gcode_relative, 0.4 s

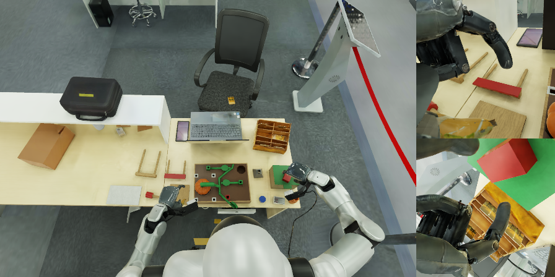R 418 -398 154, 20 -3 -98, 61 79 10, 55, tips 25 100 130, 18 160 138, 2 107 74, -20 110 78, -39 109 74. L 342 173 180, 17 -35 -92, -98 -7 -16, 56, tips 55 -101 121, 63 -164 129, 28 -105 68, 7 -114 72, -12 -119 68. Camera 79 48 1291, 46 -1 -89, -4 -100 -1

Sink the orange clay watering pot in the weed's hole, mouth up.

T1 G91 G1 X-46.1 Y-21.1 Z9.3 A5.8 B2.3 C-14.7 S60.0
T2 G91 G1 X0.0 Y0.0 Z0.0 A0.0 B0.0 C0.0 S58.9
